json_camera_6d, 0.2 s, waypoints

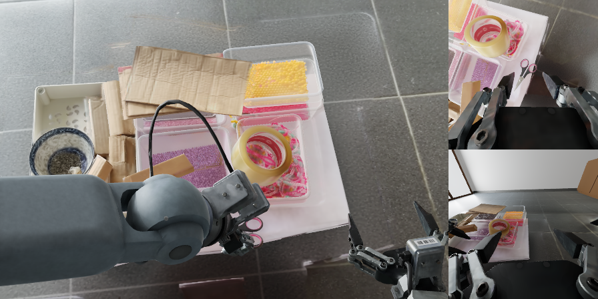R 236 88 861, -17 -72 67, 98 -17 7, 101. L 28 122 943, 32 14 94, 49 83 -29, 56. Camera 1199, 0 -46 -89
{"right": {"position": [0.236, 0.088, 0.861], "rotation": [-0.058, -0.674, -0.737, 0.983, -0.166, 0.074], "gripper": 0.101}, "left": {"position": [0.028, 0.122, 0.943], "rotation": [0.814, -0.547, -0.194, 0.486, 0.825, -0.288], "gripper": 0.056}}

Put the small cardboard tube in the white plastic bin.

{"right": {"position": [0.236, 0.088, 0.861], "rotation": [-0.058, -0.674, -0.737, 0.983, -0.166, 0.074], "gripper": 0.101}, "left": {"position": [-0.117, 0.043, 0.978], "rotation": [0.912, -0.349, 0.215, 0.385, 0.908, -0.162], "gripper": 0.056}}
